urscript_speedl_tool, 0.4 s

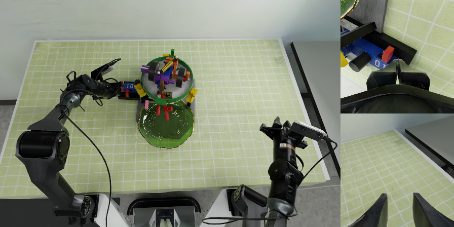R 406 638 257, 37 43 83, 91 2 -41, 26. L -207 779 443, 33 87 37, -88 43 -22, 0. Camera 868, 3 91 41, 100 -3 0

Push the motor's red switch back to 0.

speedl(in_tool([0.000, 0.000, 0.000, 0.00, 0.00, 0.00]), a=5) # right
rq_move(188) # right
speedl(in_tool([-0.001, -0.001, 0.030, 0.00, 0.00, 0.01]), a=5) # left
rq_move(255) # left
